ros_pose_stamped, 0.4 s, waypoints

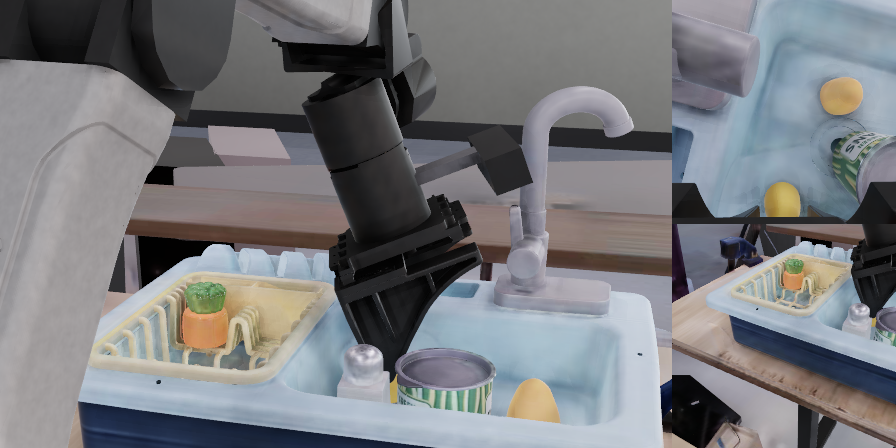R 415 -89 58, 8 -35 -93, -96 -27 2, 41. Camera -256 -242 356, 93 26 -28, 27 -96 0
pose: {position: {x: 0.4145, y: -0.0892, z: 0.0582}, orientation: {x: 0.783, y: -0.594, z: 0.140, w: 0.119}}
gripper: {position: 0.0413}

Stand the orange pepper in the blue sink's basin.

pose: {position: {x: 0.4081, y: -0.0816, z: 0.1357}, orientation: {x: 0.804, y: -0.565, z: 0.148, w: 0.111}}
